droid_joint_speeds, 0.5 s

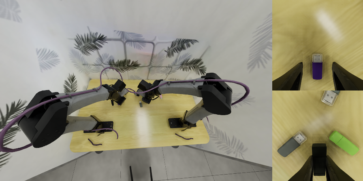R joints 53 102 58 -39 0 -7, 197 -49 30, 8 11 -99, 86 -50 2, 18. L joints -37 81 38 -35 0 2, 200 161 35, 17 -12 -98, -63 -78 -1, 46. Camera -46 61 645, 48 -5 -88, -5 -100 3

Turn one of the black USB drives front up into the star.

[0.00, 0.06, 0.02, 0.00, 0.00, 0.00, 0.87, 0.01, 0.12, 0.00, -0.01, 0.01, 0.01, 0.50]
